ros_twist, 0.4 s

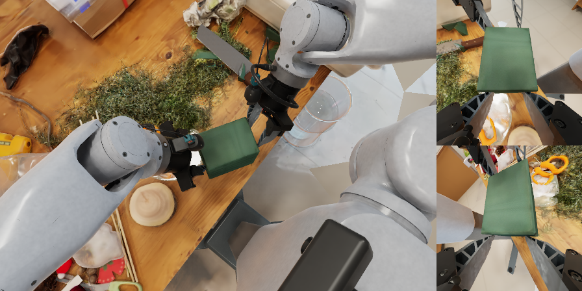R 192 -193 146, -6 62 -78, 77 -47 -43, 53. L 260 -76 142, -25 -42 -87, -86 51 0, 49. Camera 151 -3 765, 14 -19 -97, -78 -62 1

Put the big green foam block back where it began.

right_twist: {linear: {x: -0.020, y: -0.055, z: 0.000}, angular: {x: 0.00, y: 0.00, z: 0.00}}
right_gripper: {position: 0.053}
left_twist: {linear: {x: -0.018, y: -0.058, z: -0.001}, angular: {x: 0.00, y: 0.00, z: 0.00}}
left_gripper: {position: 0.049}
